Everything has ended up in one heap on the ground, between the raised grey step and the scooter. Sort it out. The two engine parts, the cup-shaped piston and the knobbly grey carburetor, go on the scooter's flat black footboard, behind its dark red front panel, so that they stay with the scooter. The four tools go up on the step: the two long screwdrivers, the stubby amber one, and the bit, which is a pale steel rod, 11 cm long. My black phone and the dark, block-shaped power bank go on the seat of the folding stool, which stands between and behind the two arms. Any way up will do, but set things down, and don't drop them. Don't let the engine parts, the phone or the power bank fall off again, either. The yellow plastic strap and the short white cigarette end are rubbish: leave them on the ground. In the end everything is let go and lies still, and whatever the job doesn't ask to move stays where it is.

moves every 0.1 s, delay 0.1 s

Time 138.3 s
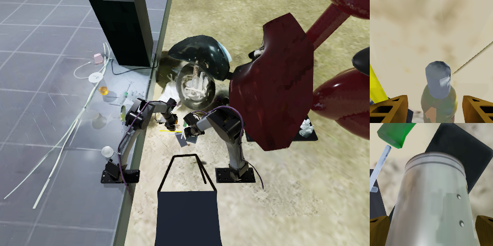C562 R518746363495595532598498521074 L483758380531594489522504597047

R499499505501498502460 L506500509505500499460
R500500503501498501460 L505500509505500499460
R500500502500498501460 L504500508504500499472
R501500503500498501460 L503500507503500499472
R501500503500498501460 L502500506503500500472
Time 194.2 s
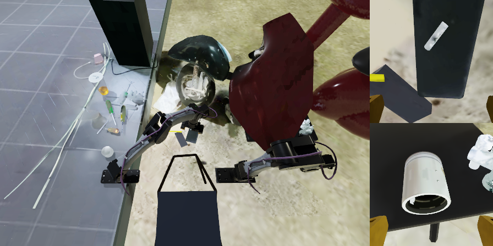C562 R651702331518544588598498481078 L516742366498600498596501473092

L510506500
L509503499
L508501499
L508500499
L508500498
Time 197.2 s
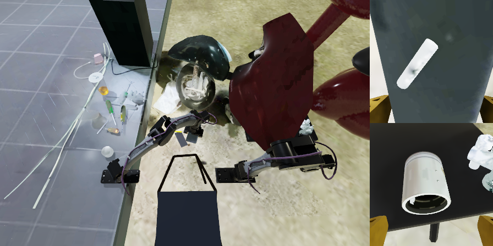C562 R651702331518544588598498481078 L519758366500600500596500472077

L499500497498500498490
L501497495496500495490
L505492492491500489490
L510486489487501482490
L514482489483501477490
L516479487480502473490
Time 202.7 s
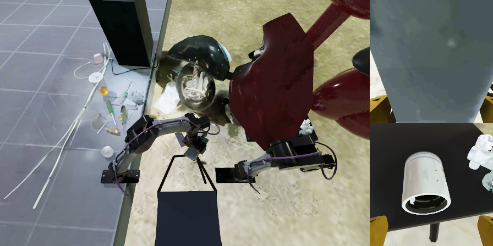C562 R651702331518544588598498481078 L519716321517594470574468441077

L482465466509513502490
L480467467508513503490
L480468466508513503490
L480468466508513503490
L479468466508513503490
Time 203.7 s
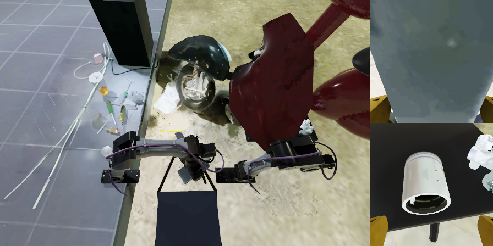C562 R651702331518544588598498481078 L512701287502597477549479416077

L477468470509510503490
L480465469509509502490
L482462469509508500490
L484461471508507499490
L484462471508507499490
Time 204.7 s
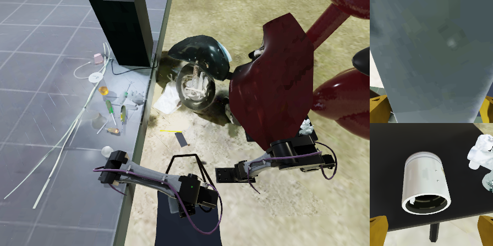C562 R651702331518544588598498481078 L502688252491599487520489403077

L487506489510510504490
L488523496511510505490
L491526502511508504490
L495530505509506502490
L501531505507505499490
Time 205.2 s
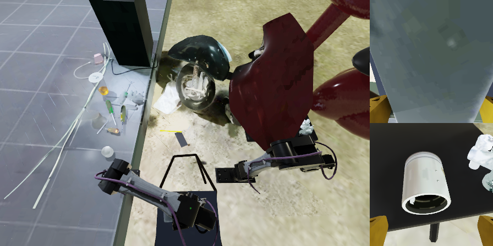C562 R651702331518544588598498481078 L496694245483598494510496401077

L504526506505503497490
L506523506505503497490
L507513505504502497516
L506507505504502497516
L504503506504502497515
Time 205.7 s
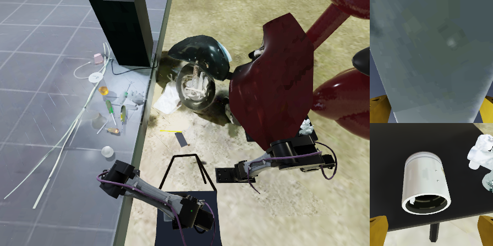C562 R651702331518544588598498481078 L497702245484599495509496400091

L503502507505502498500
L501502507505502498500
L501502507505502499500
L503484508504502499500
L505466508503502499500
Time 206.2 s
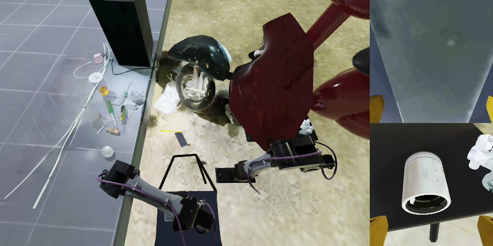C562 R651702331518544588598498481078 L498702246485599497508498400092

L505463521502506500500
L501470535502509501500
L494482545502511503500
L493486551502512502500
L491489550501514500500
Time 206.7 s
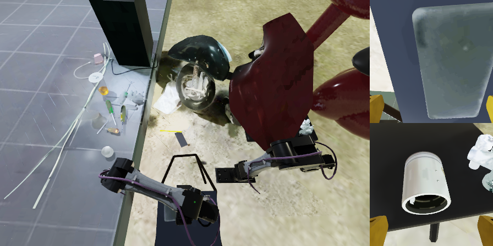C562 R651702331518544588598498481078 L502695255487599498500498400092

L490490549500516499500
L493491549499516498500
L498492548499517496500
L501493547499517495500
L502494546499517494500
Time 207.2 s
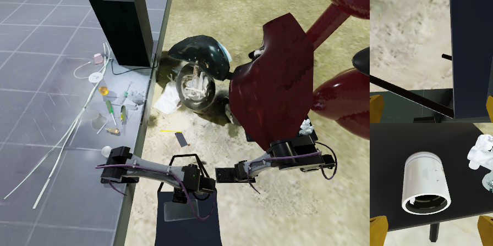C562 R651702331518544588598498481078 L499697274484599500484497401092

L503494546498517494500
L503494546498517494500
L503494546499518494500
L503494546499518493500
L502494545499518493500
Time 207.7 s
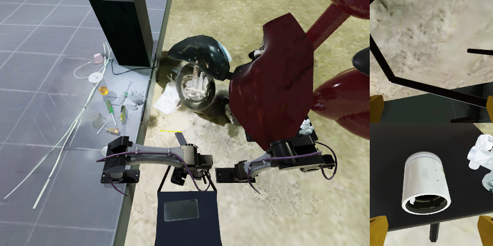C562 R651702331518544588598498481078 L499699292485599500467495406092

L503494546499517493500
L503494546500517494500
L503495545500518494500
L503497546500517495500
L505500547500517495500
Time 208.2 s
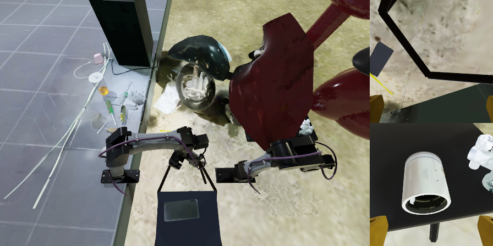C562 R651702331518544588598498481078 L498700308489599500453495412092

L506502547500516496500
L508507547500517496500
L509511546500518496500
L508512545499518496500
L509516543500518496500
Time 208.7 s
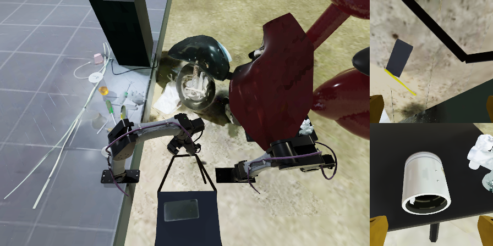C562 R651702331518544588598498481078 L497703325491600500438494422092

L509519542500518495500
L509522540500519495500
L509527537499519495492
L509531534500518494492
L509533531500518494495
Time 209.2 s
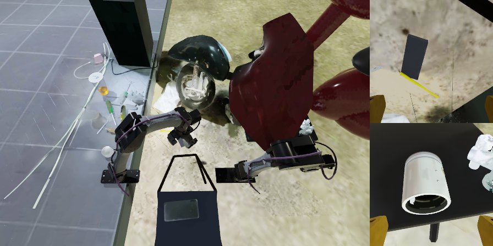C562 R651702331518544588598498481078 L496714339492600500424493436087

L509535527500517494495
L507539523499515495495
L505540520498513496500
L504531513497510497500
L504526509497507497500
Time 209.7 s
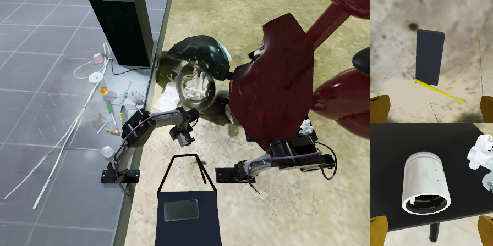C562 R651702331518544588598498481078 L497729349495600502412496452080

L504522506497505496500
L504521505498504496500
L502521503497503497500
L501519501496502498500
L501517500496501498500
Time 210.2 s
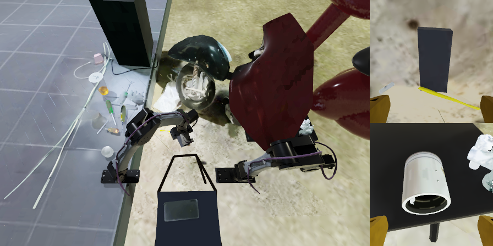C562 R651702331518544588598498481078 L498735351496600503410497457080

L501515500496501498500
L501513501496501497500
L500514500496501497500
L500513500496500498500
L500511498496500498500
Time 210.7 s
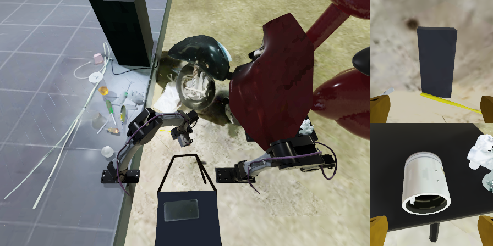C562 R651702331518544588598498481078 L498739352496600503409498460080

L499509497496499498500
L500506497496499498500
L499506497496499498500
L499505497496499498500
L499505497495499498500
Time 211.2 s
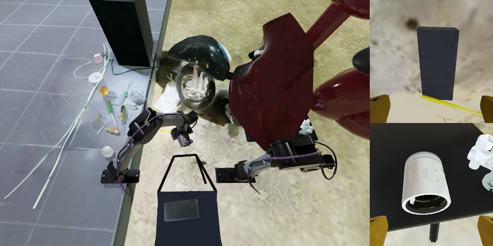C562 R651702331518544588598498481078 L498740352497600503408498460080

L499504497496499499500
L499504497497500499500
L500502497
hold
hold
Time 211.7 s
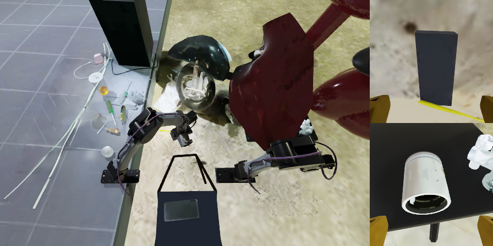C562 R651702331518544588598498481078 L498741351498600500409498459080

hold
hold
L499509501
L498519502
L497529502
L497534502
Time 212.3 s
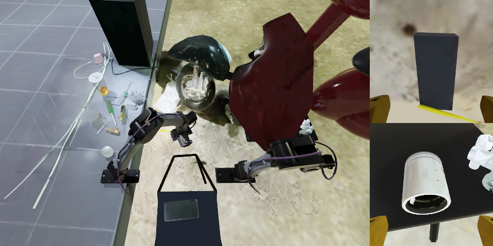C562 R651702331518544588598498481078 L497746351498600499409498460080

L499530503
L502524504
L504516505
L504512505
L503507504
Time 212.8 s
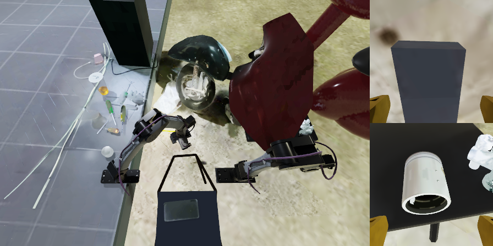C562 R651702331518544588598498481078 L496755351497600498409497460080

L502503503
L502501503
L502500502
L501500502500499500460
L501500502500499500460
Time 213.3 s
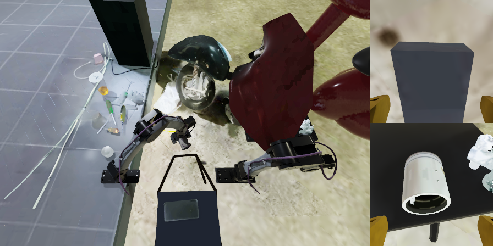C562 R651702331518544588598498481078 L497757351498600499409498460061

L501500502500499500460
L500500502500499501460
L500500502500499500460
L500500501500500500460
L502495500498500499490
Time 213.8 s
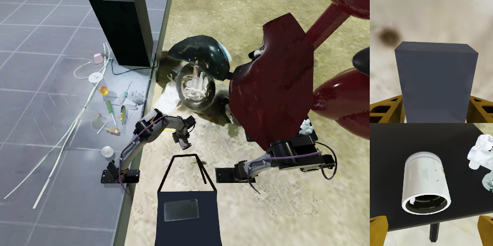C562 R651702331518544588598498481078 L497757351498600499409498460049

L504490499495500498490
L509486496490500496490
L512482493486500494490
L516479489481501492490
L517478485478501492490
L517476482478502492490
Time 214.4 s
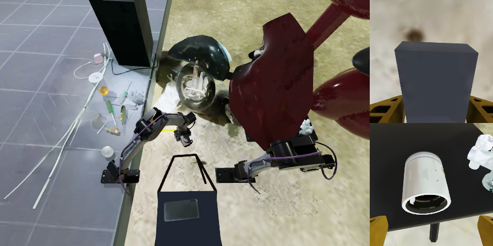C562 R651702331518544588598498481078 L502753353507599486409500458049

L514475478479502494490
L510467476485502497490
L507460477492502500490
L503448478502502504490
L502433482510501506490
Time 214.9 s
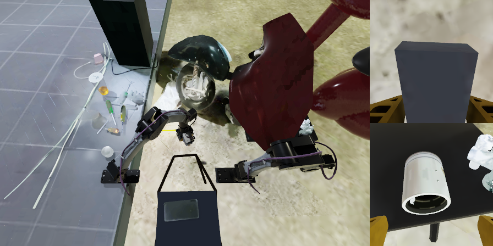C562 R651702331518544588598498481078 L505749350510596473409498458049

L502419485518501507490
L502430491516500505490
L497434495518499506490
L491457496512498507490
L487469497508498507490
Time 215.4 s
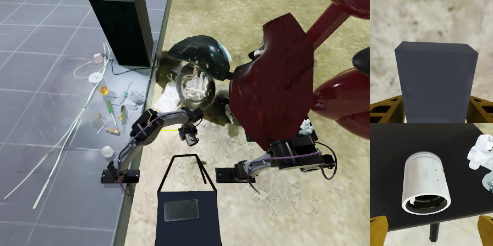C562 R651702331518544588598498481078 L508731345504599488408499460049

L490475498506498504490
L493476498505499502490
L495475498504499501490
L496474499504500500490
L498475499504500500490
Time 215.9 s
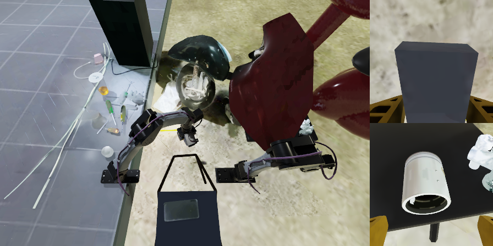C562 R651702331518544588598498481078 L506730345500599490409496459049

L500479499503500499490
L501487499
L501496499
hold
L500502500
